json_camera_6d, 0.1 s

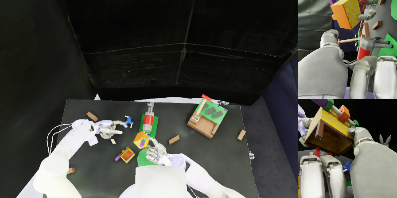R -20 228 1144, -61 -73 -30, 73 -39 -55, 48, tips -45 -74 198, -43 -132 196, -18 -81 94, 4 -77 91, 19 -89 78. L -151 184 1172, 91 40 -10, 19 -20 96, 83, tips -56 56 197, -55 153 196, -19 77 97, 5 76 97, 19 85 80. Camera 1285, 1 -48 -88
{"right": {"position": [-0.020, 0.228, 1.144], "rotation": [-0.289, 0.558, -0.778, 0.735, -0.392, -0.554], "gripper": 0.048, "thumb": [-0.045, -0.074, 0.198], "index": [-0.043, -0.132, 0.196], "middle": [-0.018, -0.081, 0.094], "ring": [0.004, -0.077, 0.091], "little": [0.019, -0.089, 0.078]}, "left": {"position": [-0.151, 0.184, 1.172], "rotation": [-0.364, 0.896, 0.256, 0.188, -0.198, 0.962], "gripper": 0.083, "thumb": [-0.056, 0.056, 0.197], "index": [-0.055, 0.153, 0.196], "middle": [-0.019, 0.077, 0.097], "ring": [0.005, 0.076, 0.097], "little": [0.019, 0.085, 0.080]}}

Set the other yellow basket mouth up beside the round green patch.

{"right": {"position": [-0.038, 0.229, 1.131], "rotation": [-0.281, 0.694, -0.662, 0.670, -0.353, -0.654], "gripper": 0.030, "thumb": [-0.046, -0.074, 0.198], "index": [-0.043, -0.132, 0.196], "middle": [-0.018, -0.081, 0.094], "ring": [0.004, -0.077, 0.091], "little": [0.019, -0.089, 0.078]}, "left": {"position": [-0.151, 0.184, 1.172], "rotation": [-0.364, 0.896, 0.255, 0.187, -0.198, 0.962], "gripper": 0.086, "thumb": [-0.056, 0.056, 0.197], "index": [-0.055, 0.153, 0.196], "middle": [-0.019, 0.077, 0.097], "ring": [0.005, 0.076, 0.097], "little": [0.019, 0.085, 0.080]}}
